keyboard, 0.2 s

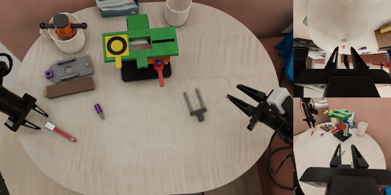R 223 741 208, -75 23 61, 64 4 77, 27. L -295 872 168, 53 80 -27, 50 -4 87, 36. Camera 910, 0 97 26, 100 0 0

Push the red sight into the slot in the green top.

L> a1 f1 k1 q1
